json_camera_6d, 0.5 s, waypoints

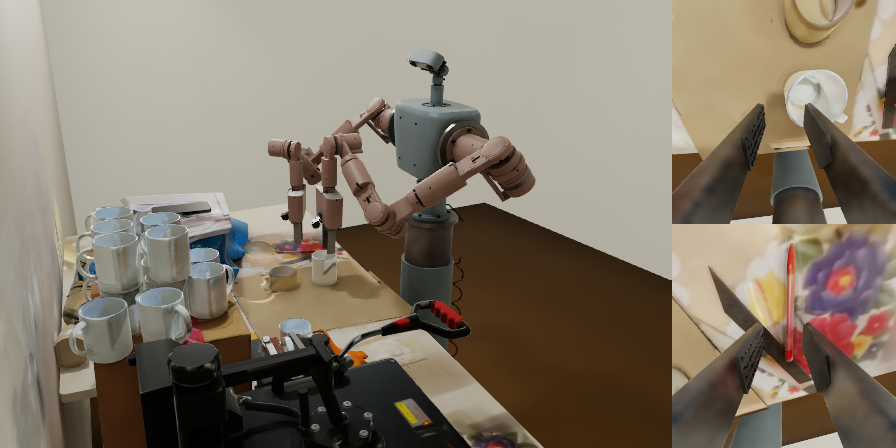R -135 51 2168, 1 94 35, 5 -35 94, 35. L -22 72 1892, -1 94 35, -30 -34 89, 38. Camera 858, 0 -94 -34
{"right": {"position": [-0.135, 0.051, 2.168], "rotation": [-0.999, -0.011, 0.046, 0.047, -0.347, 0.937], "gripper": 0.035}, "left": {"position": [-0.022, 0.072, 1.892], "rotation": [-0.955, 0.097, -0.281, -0.297, -0.337, 0.894], "gripper": 0.038}}

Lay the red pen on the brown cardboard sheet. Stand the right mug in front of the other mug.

{"right": {"position": [-0.143, 0.073, 2.185], "rotation": [-0.999, -0.019, 0.042, 0.046, -0.342, 0.939], "gripper": 0.036}, "left": {"position": [-0.027, 0.103, 1.909], "rotation": [-0.955, 0.095, -0.282, -0.297, -0.327, 0.897], "gripper": 0.039}}
